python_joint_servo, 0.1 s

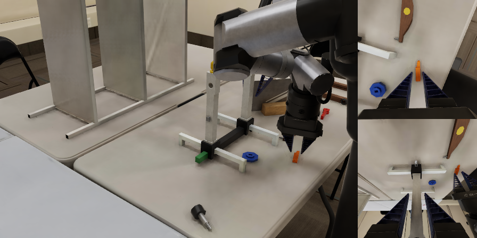R joints -79 -68 88 -94 -119 44 27, 382 -124 145, 1 45 -89, -100 0 -1, 43. L joints -76 20 -99 -110 43 63 38, 187 -80 28, 10 -29 -95, -94 -33 0, 29. Camera -206 912 640, 58 -68 -45, -76 -65 0
right.servo_j([-1.380, -1.179, 1.543, -1.634, -2.081, 0.762, 0.463])
right.gripper.move(0.043)
left.servo_j([-1.329, 0.343, -1.732, -1.919, 0.752, 1.093, 0.662])
left.gripper.move(0.029)

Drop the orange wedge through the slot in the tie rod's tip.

left.servo_j([-1.286, 0.339, -1.714, -1.900, 0.737, 1.107, 0.694])
left.gripper.move(0.030)
